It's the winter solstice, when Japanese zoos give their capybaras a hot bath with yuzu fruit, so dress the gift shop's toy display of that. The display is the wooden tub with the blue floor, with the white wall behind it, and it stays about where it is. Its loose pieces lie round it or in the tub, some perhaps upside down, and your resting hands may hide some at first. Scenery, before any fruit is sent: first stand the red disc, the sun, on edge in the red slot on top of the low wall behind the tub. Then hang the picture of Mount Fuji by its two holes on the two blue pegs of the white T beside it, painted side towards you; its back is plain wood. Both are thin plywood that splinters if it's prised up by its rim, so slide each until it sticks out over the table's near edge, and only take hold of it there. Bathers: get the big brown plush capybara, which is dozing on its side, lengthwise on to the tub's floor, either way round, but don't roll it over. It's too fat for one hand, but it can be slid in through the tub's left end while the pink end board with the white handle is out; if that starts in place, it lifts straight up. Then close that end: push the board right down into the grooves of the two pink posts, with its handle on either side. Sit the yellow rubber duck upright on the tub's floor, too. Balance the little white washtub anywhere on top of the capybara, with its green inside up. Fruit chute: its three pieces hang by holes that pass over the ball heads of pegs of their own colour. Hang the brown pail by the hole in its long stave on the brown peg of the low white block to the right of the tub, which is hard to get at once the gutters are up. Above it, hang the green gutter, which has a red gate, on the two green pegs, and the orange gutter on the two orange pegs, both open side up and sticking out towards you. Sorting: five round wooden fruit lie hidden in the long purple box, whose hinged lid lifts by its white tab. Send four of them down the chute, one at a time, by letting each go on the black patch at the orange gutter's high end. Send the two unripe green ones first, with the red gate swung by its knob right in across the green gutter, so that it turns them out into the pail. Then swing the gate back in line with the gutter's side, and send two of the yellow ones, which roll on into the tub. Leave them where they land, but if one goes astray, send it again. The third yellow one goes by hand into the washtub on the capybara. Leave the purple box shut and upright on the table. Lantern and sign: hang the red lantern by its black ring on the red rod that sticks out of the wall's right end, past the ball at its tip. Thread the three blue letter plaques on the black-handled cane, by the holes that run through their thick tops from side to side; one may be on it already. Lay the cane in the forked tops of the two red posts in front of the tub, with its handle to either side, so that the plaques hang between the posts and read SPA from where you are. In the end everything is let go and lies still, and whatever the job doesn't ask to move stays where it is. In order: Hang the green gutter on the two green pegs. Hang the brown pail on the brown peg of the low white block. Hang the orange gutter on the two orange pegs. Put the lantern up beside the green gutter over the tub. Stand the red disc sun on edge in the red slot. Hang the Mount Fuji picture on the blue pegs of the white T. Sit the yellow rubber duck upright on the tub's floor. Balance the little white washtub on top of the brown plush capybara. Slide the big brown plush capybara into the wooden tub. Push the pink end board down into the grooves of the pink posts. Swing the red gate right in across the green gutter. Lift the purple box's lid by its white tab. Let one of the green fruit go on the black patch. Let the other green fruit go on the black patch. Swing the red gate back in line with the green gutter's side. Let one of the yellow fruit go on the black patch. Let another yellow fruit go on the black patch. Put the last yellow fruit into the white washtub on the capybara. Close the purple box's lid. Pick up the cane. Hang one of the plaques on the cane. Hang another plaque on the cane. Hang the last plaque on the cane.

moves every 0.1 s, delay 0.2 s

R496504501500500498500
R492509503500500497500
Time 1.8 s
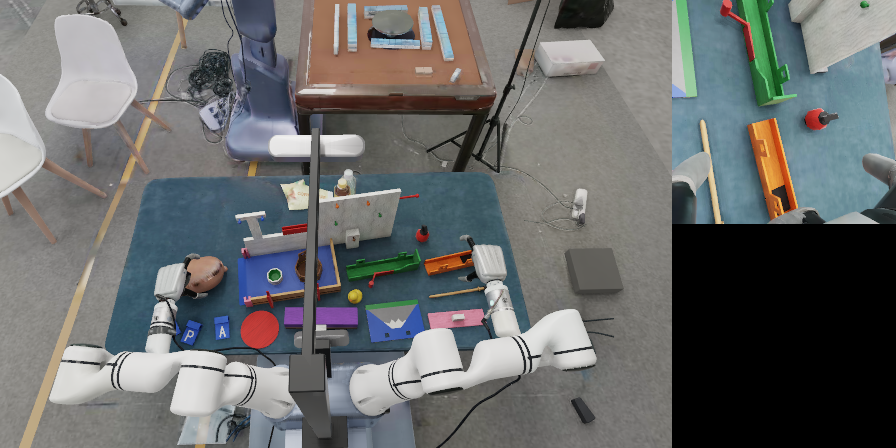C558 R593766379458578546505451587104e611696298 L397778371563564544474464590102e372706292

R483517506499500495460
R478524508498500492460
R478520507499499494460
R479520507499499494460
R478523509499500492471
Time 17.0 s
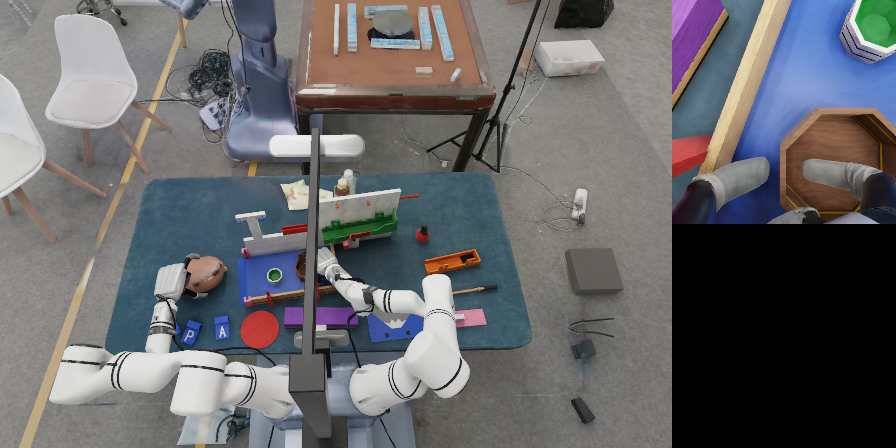C558 R480815388470594483451500587021e563739336 L397778371563564544474464590102e372706292

R500503499500500501474
R501501500500500501474
R501501500500500500493e499497503
Re499496503
hold
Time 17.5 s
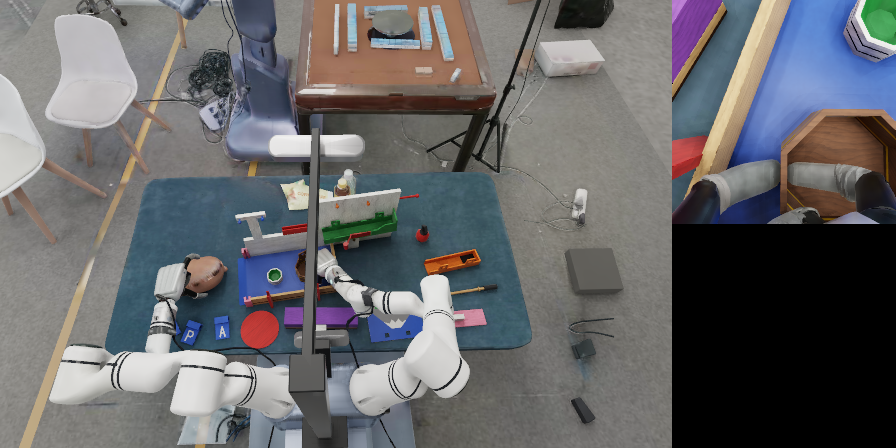C558 R480816387469594483451499587003e562739336 L397778371563564544474464590102e372706292

hold
hold
hold
hold
hold
R501495501
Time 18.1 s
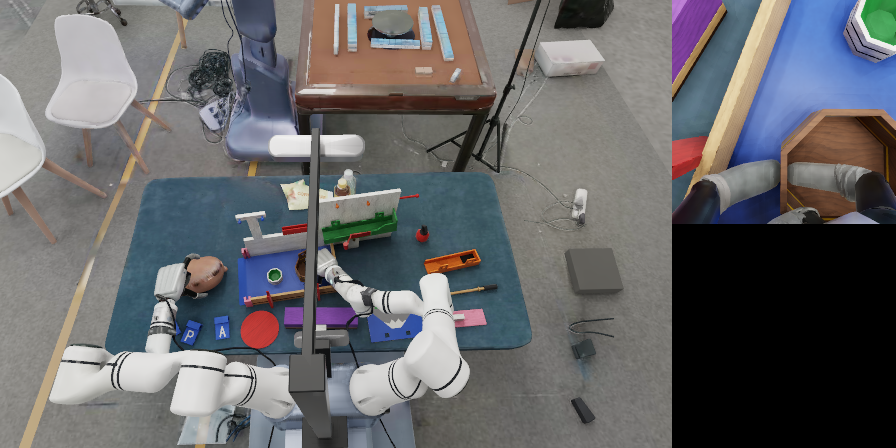C558 R480816387469594483451499587003e562737337 L397778371563564544474464590102e372706292

R501491501
R499479500499501500500
R498469499498502501500
R500460500497505502500
R503457500494508502500
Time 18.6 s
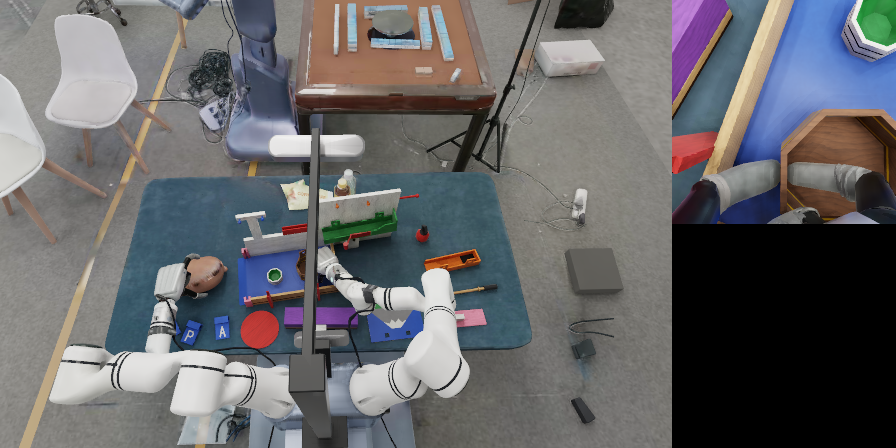C558 R481807387469593482453502588003e563730341 L397778371563564544474464590102e372706292

R505452499491512502500e499461520
R505449499490514502500e496457519
R507449498490514502500
R508450497490514502500
R514456497490511501500
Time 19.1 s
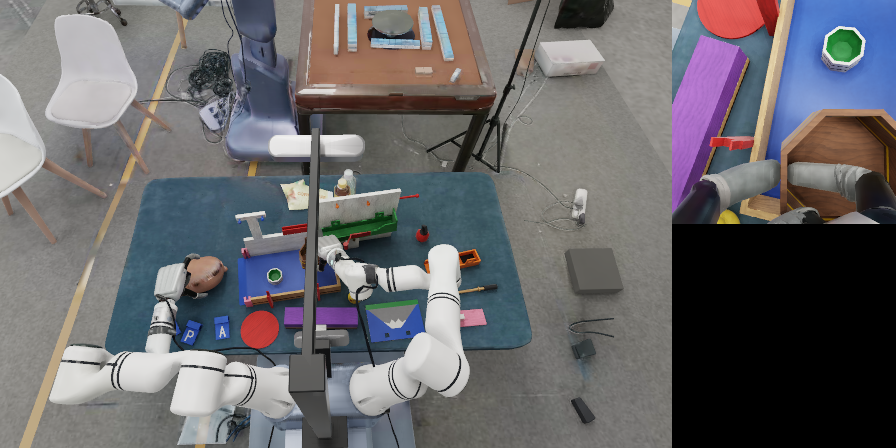C558 R484786387463589475472515595003e565716347 L397778371563564544474464590102e372706292

R518461495491509501500
R526469494491507500500
R530474493491504498500
R534483493493502498500
R533489493495501498500
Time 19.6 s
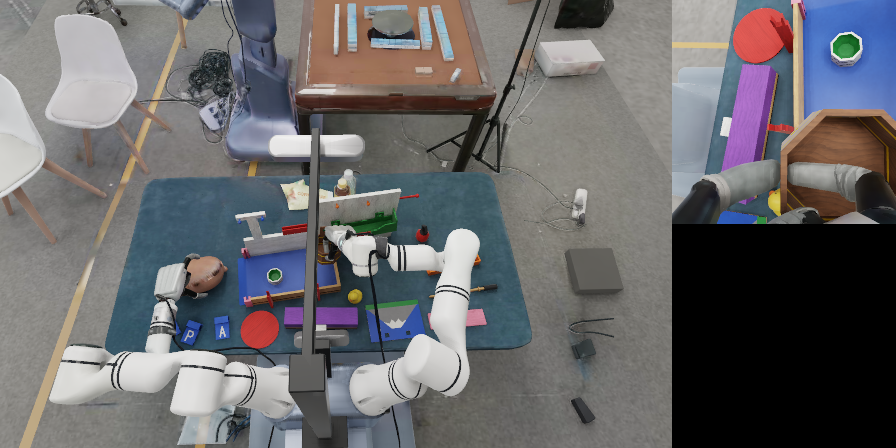C558 R496769384460585466486531594003e570700348 L397778371563564544474464590102e372706292

R528494493495500498500e520484489
R527497493497499497500e519485489
R531500493498498496500
R535502491498497494500
R520500495499499497500
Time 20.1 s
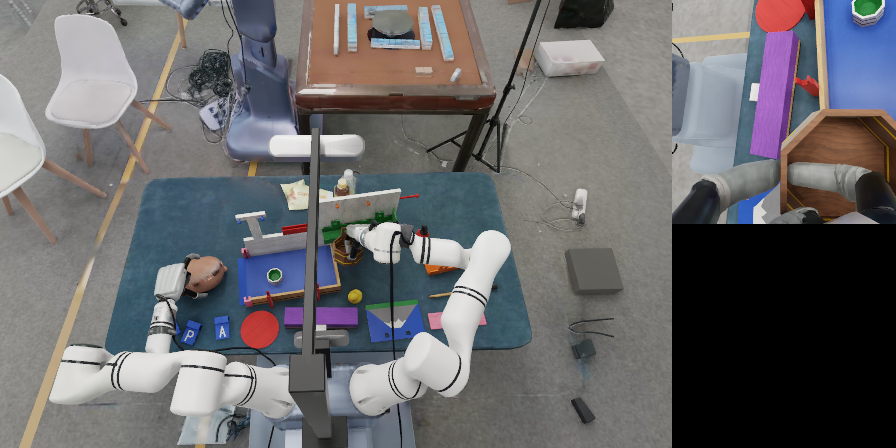C558 R515767380467585459488539591003e582692342 L397778371563564544474464590102e372706292

R519501495500499497500
R527503494500498495500
R535504493500499493500
R520502495500499496500
R520504495501499495500
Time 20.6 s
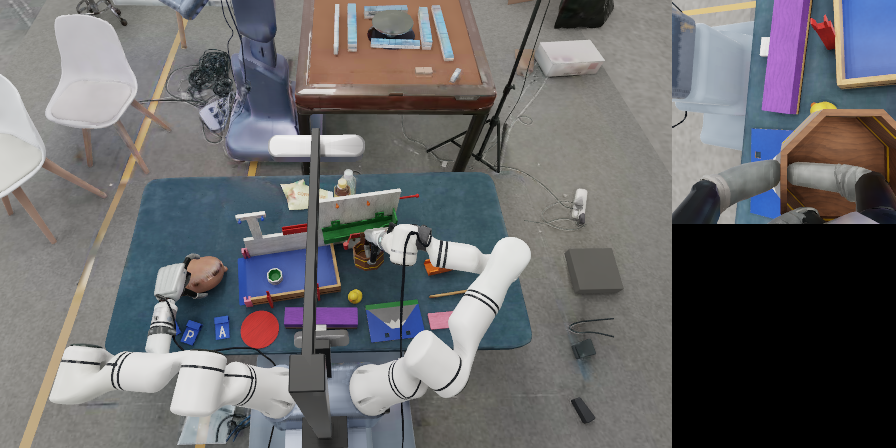C558 R528768377476588458490541591003e589688337 L397778371563564544474464590102e372706292

R527505493502499493500
R535507492503500491500
R522504495502500495500
R522505497502500495500
R528507498503500493500
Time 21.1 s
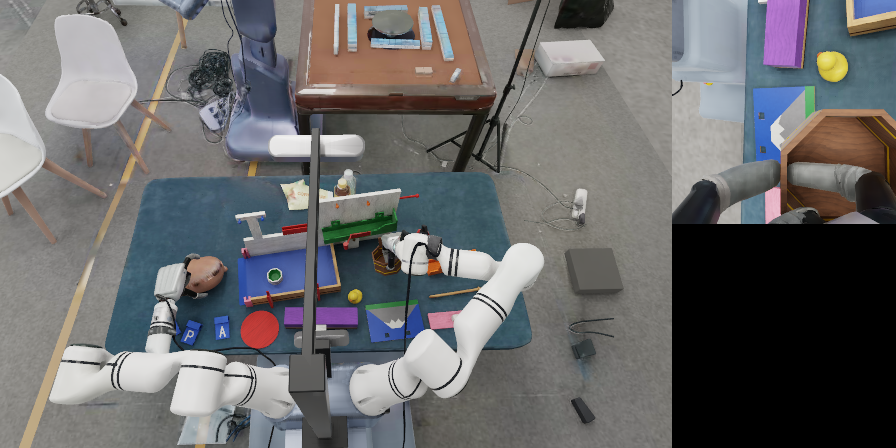C558 R540770375485591461494539592003e593687332 L397778371563564544474464590102e372706292

R533509496504500491500
R533511499504502493500
R533512503505503494500
R528511504504503496500
R525513507504503497500
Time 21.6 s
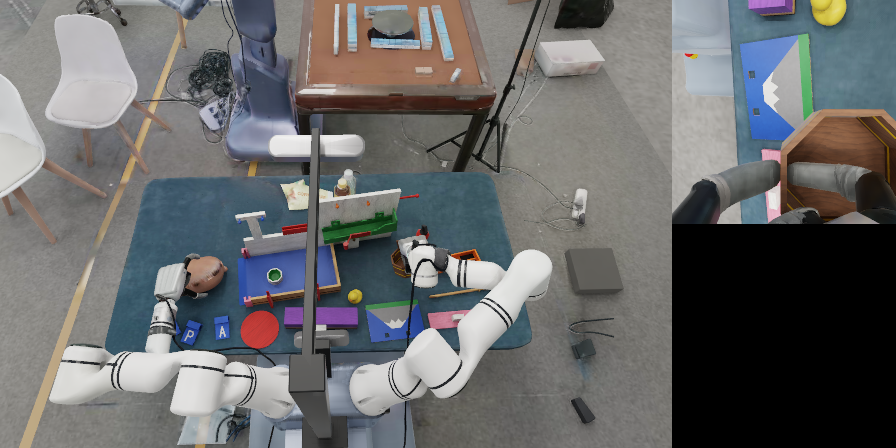C558 R558775375496595468502532595003e598689327 L397778371563564544474464590102e372706292

R526516512505505499500
R523515512505505499500
R521515515505506501500
R519516520506507502500
R521517521506507502500
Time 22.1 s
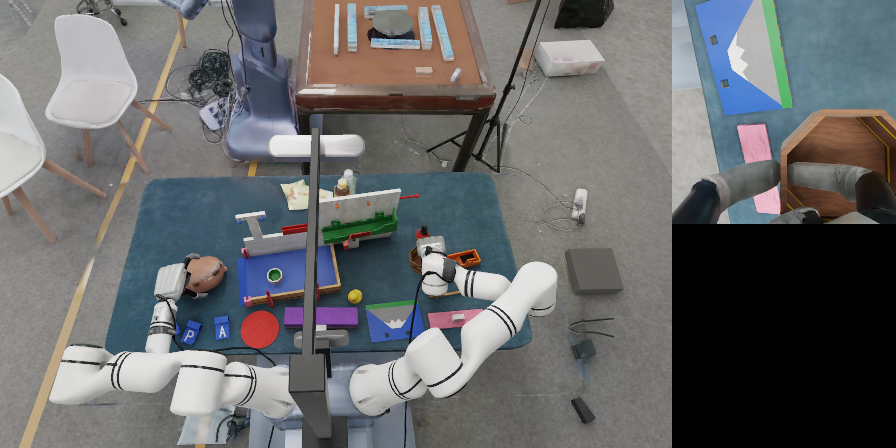C558 R570783382496597477511523597003e602697323 L397778371563564544474464590102e372706292

R517518522506507504500
R517518525506508505500e500516497
R517518526506508505500e499517500
R510511516504504503500
R509512516504504503500
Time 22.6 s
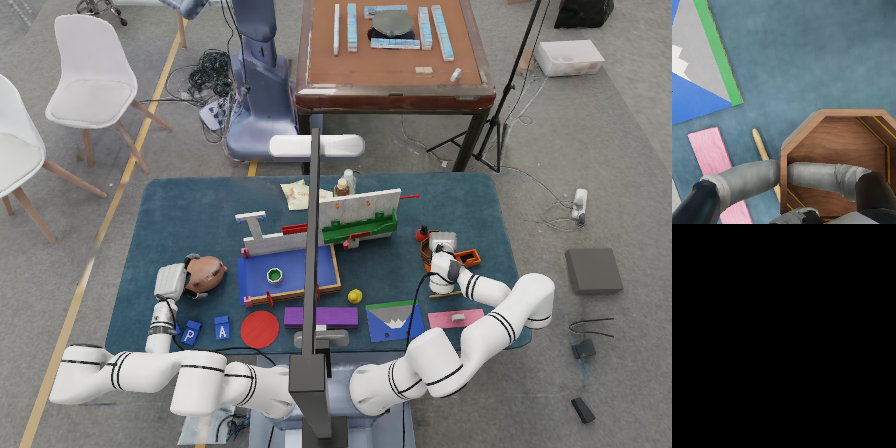C558 R579791393487598488522515596003e603705320 L397778371563564544474464590102e372706292

R512516523505506504500
R517518527506508505500
R509511517504505504500
R509511517504505503500
R512514524506507505500
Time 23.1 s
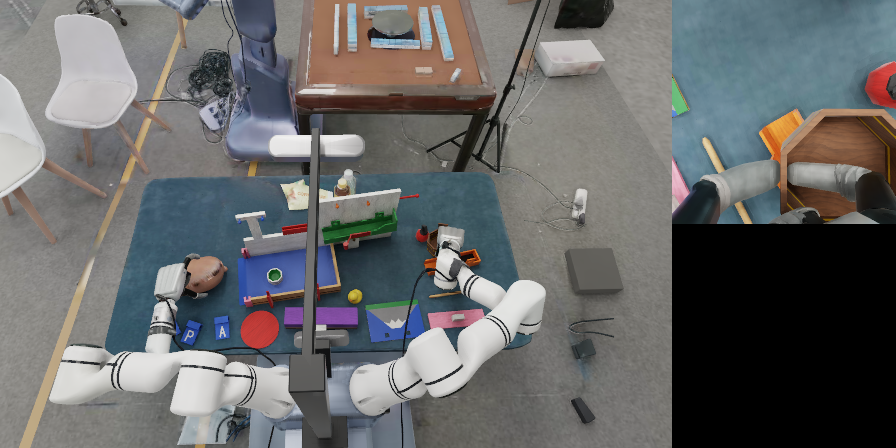C558 R586798403480598498532509594003e601715320 L397778371563564544474464590102e372706292

R516518527507508505500
R509511517504505503500
R508512517504505503500
R510513523505506504500
R512516522505506504500
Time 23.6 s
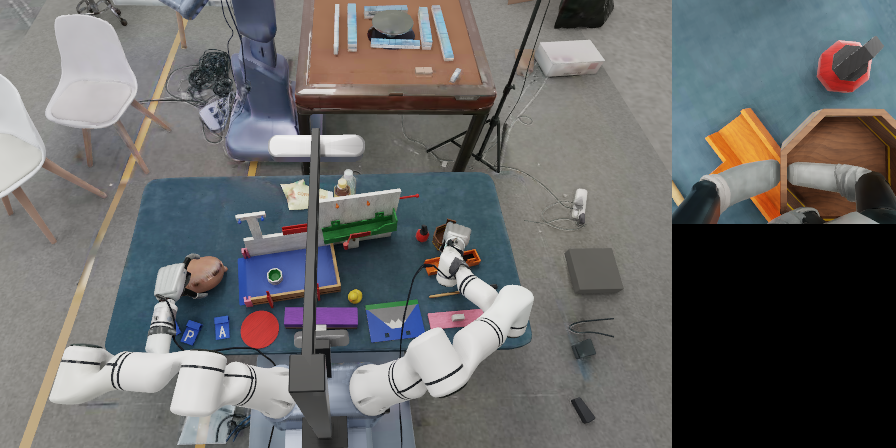C558 R592804413475596508542503591003e597722322 L397778371563564544474464590102e372706292

R507510516504504503500
R504510511503502502500
R503510511502502502500
R502511509502502502500
R501508509502502502500
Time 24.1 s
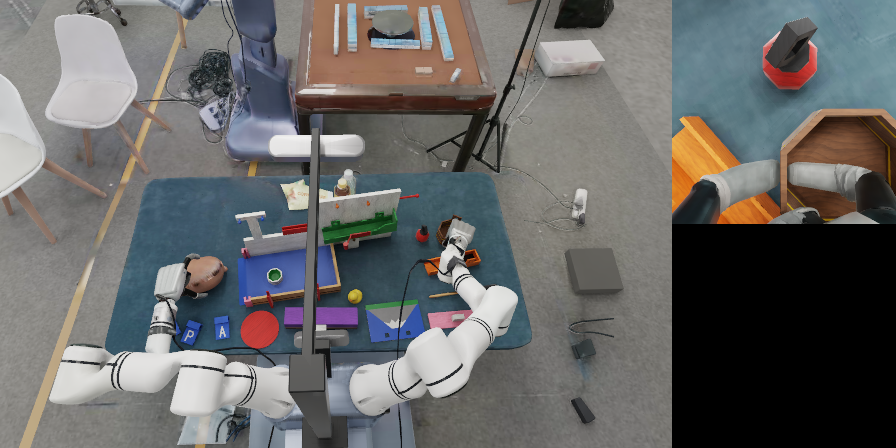C558 R597811420471594516549500587003e591729324 L397778371563564544474464590102e372706292

R501507506
R499506505
R498507503
R497507502
R498507501
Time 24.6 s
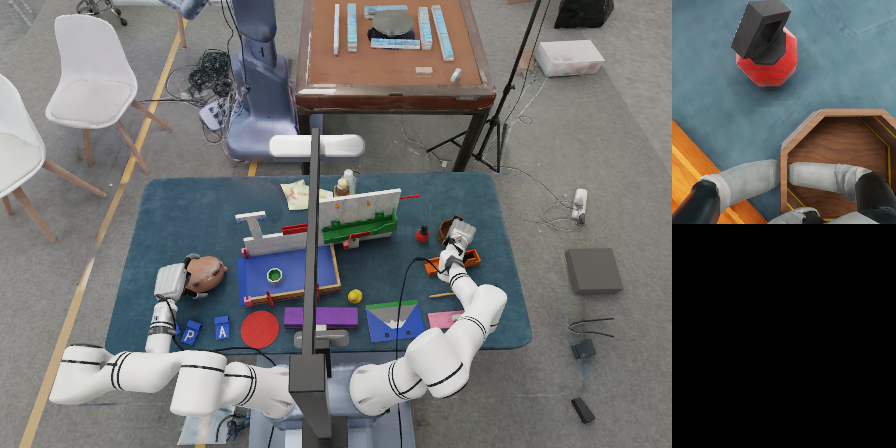C558 R598815422471594518551500586003e587732326 L397778371563564544474464590102e372706292

R498505501
R498502501
R497500502
R497500502
R497500501
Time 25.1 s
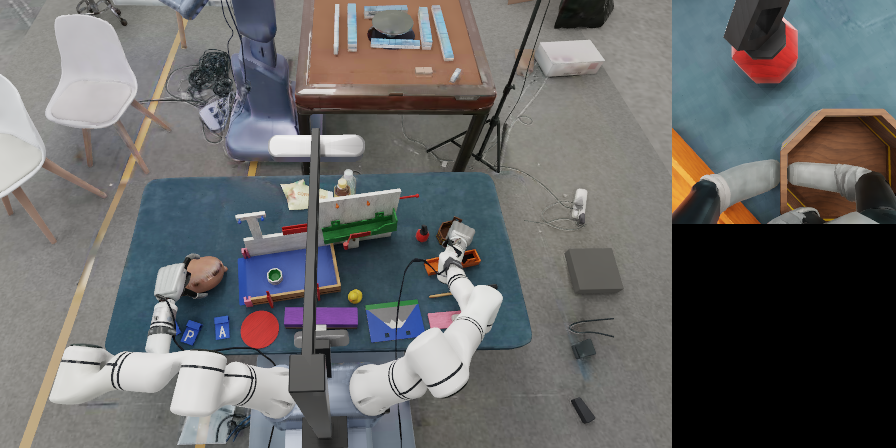C558 R598817422471594517551500586003e585734326 L397778371563564544474464590102e372706292

hold
hold
hold
hold
R500500500501501500523
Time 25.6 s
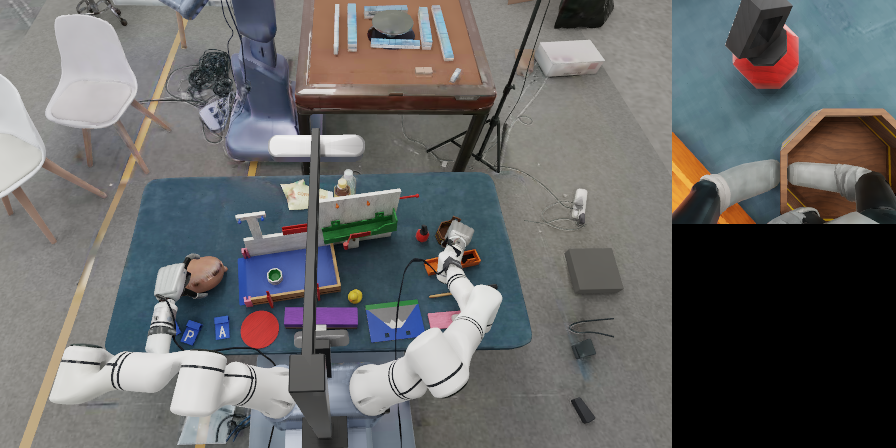C558 R598817423470594518551499586004e585734326 L397778371563564544474464590102e372706292

R500500500501501500523
R500500500500500500513
R500500500500500500505
hold
hold
hold
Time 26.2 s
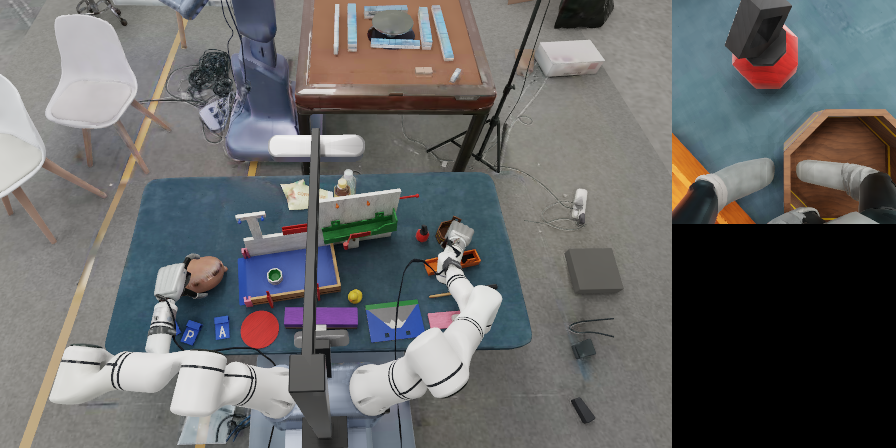C558 R598817423470594518551499586015e585734326 L397778371563564544474464590102e372706292

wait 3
R501497500
R501494499
R503486498
R504481498
R506477498499500500511
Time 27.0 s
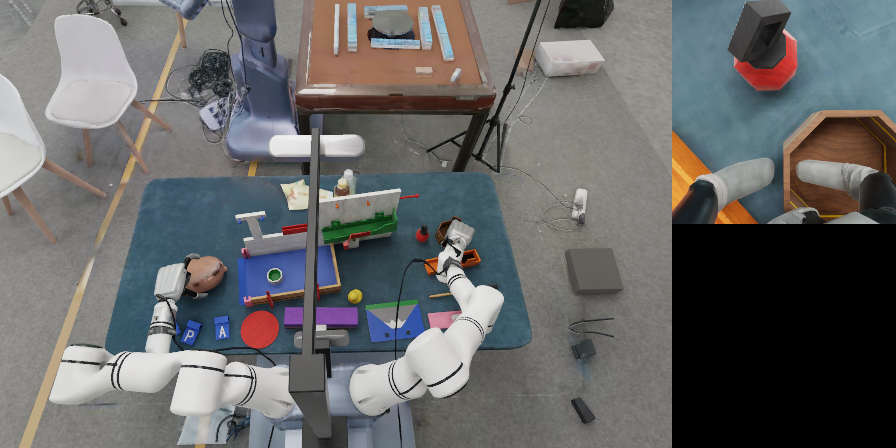C558 R598813422470594519551499586015e588731326 L397778371563564544474464590102e372706292

R506477497499500500511
R504486498500500500507
R502496498
hold
hold
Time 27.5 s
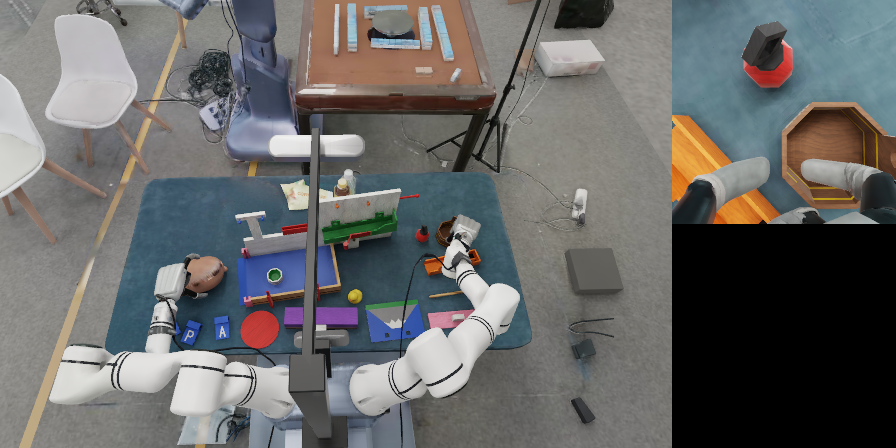C558 R600806421470594518551500586021e592727324 L397778371563564544474464590102e372706292

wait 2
R500506501
R499512502
R497516502
R496514502
R497512502
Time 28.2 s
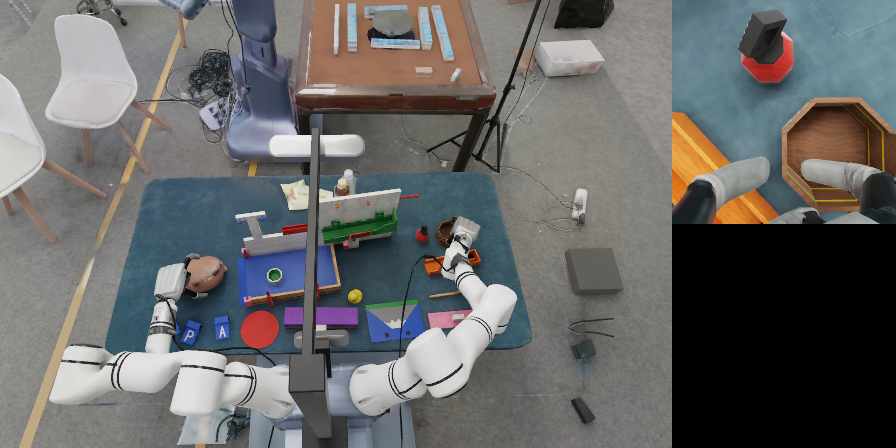C558 R600810422471594518551500586021e591729325 L397778371563564544474464590102e372706292

R497509503
R497505502
R497504501
R498506502
R498508502
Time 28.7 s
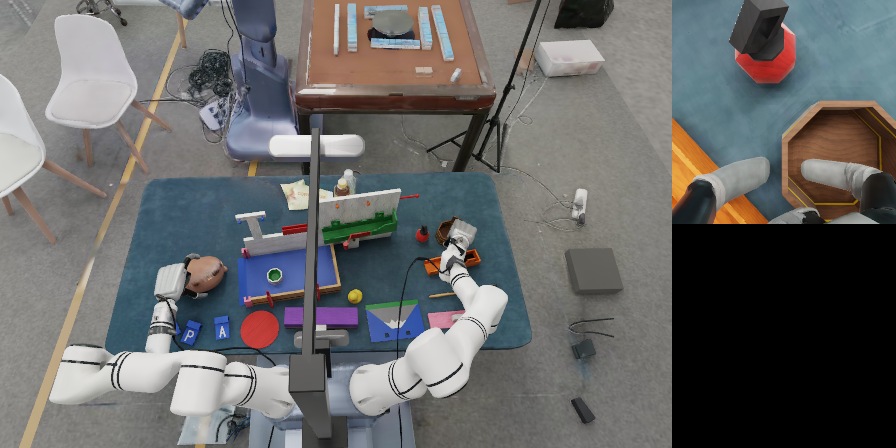C558 R599815422471594518551500586021e587732326 L397778371563564544474464590102e372706292

R497507502
R497505501
R498502501499500500475
R499501501500501500475
R499500501500500500492
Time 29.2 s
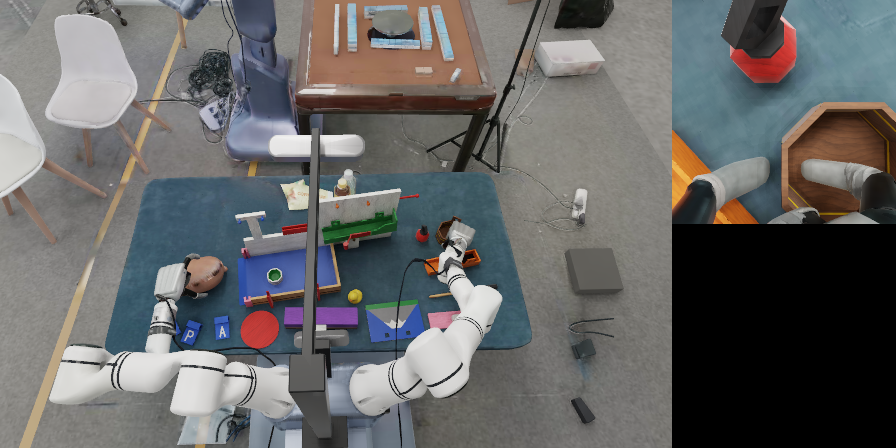C558 R599817422471594517551500586010e585734327 L397778371563564544474464590102e372706292

hold
hold
hold
hold
hold
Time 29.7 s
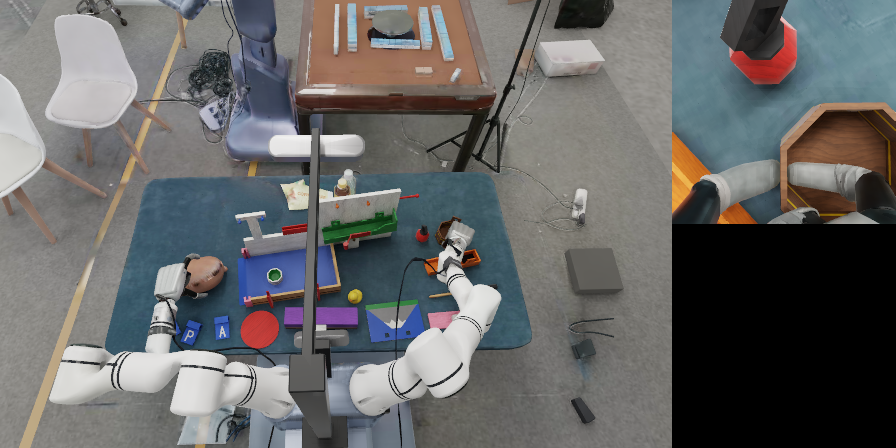C558 R598817423471594517551500586003e586733327 L397778371563564544474464590102e372706292

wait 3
R500495500
R500490500
R499480497
R498473493
R492468484500498501500
R487468475500497501500
R484475472500496500500
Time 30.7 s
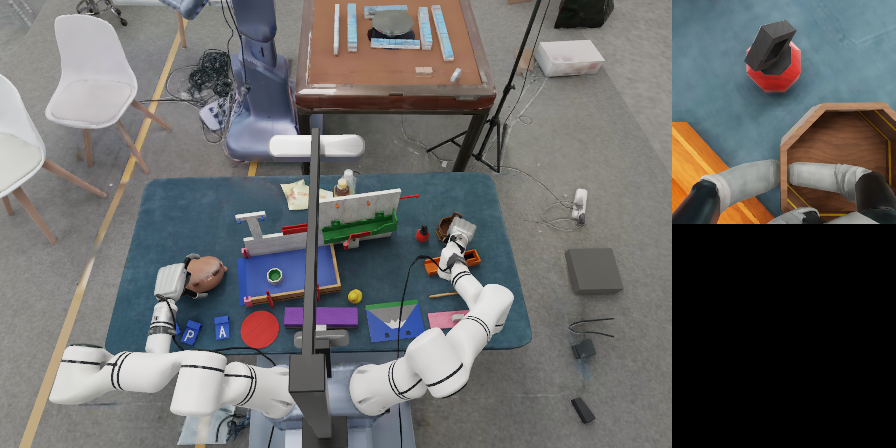C558 R596806420470594517549500587003e592728323 L397778371563564544474464590102e372706292

R482481473500495500500
R481484474500495500500
R479486475500495499500
R475488477500494499500
R474490479500494500500e507491492
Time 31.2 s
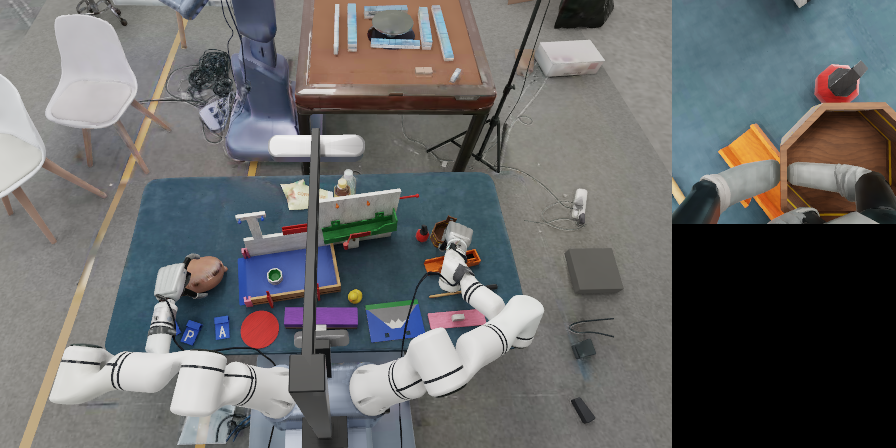C558 R585795406469594514540500591003e602720314 L397778371563564544474464590102e372706292

R473492481500493500500e505492495
R471495482500492500500
R468496483500492500500
R468498484500492500500
R466499486500492500500
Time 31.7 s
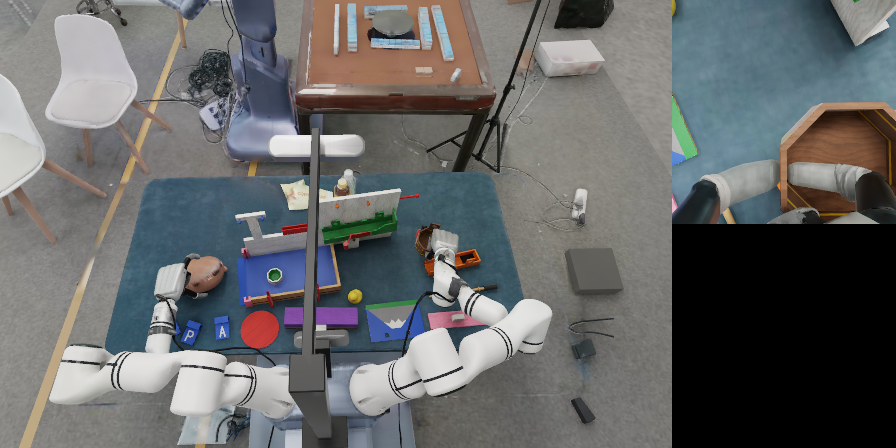C558 R572792397467594510529500596003e604719312 L397778371563564544474464590102e372706292

R466500486500492500500
R476500491500495501500
R476500491500494501500
R472499490501493500500
R463499487500491500500e493504511
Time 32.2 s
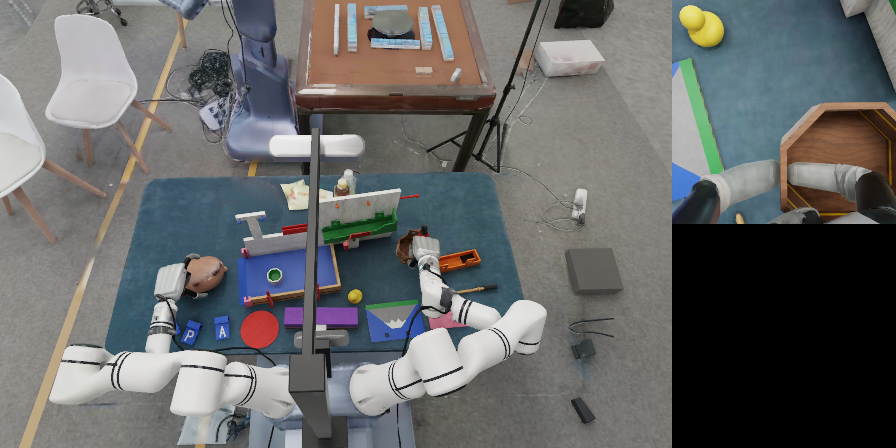C558 R558792391467594505517500598003e602721313 L397778371563564544474464590102e372706292

R476500491500495500500e495501510
R476502493500494500500
R471504492500493500500
R464504491500492501500
R467509496500492501500
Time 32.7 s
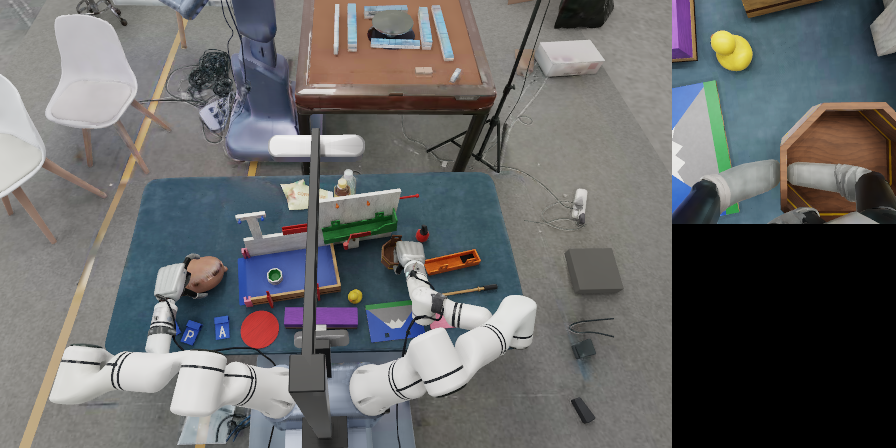C558 R541794386466594500503501600003e598725317 L397778371563564544474464590102e372706292

R468515499501492500500
R473514500501494500500
R475518504500494500500
R479521509500495500500
R481521508500496501500
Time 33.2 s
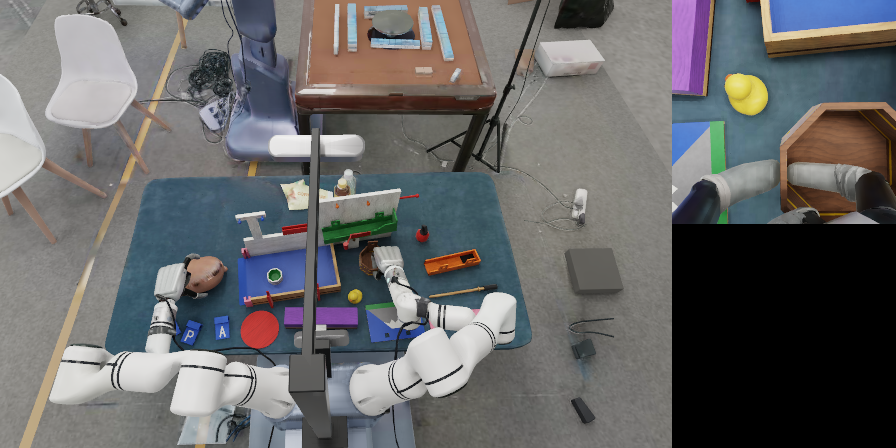C558 R529800386467594497492500600003e593731320 L397778371563564544474464590102e372706292

R486514506500497501500
R490512505e491502508
R491511506500498500500
R492510505
R493507504
